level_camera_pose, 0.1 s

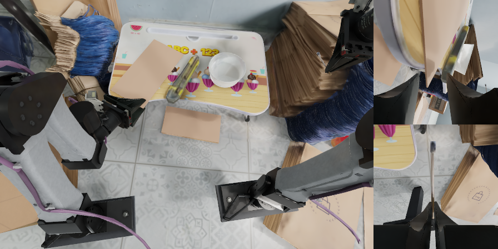R 376 360 281, 3 98 20, 99 0 -13, 3. L -126 564 257, 43 37 82, 16 -93 33, 37. Camera 571, 5 95 32, 100 -5 0
R594590320503598520599500487003 L469641314543537582516407533037

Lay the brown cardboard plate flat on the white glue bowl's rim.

R594590320503598520599500487000 L469643315542539582517408535036
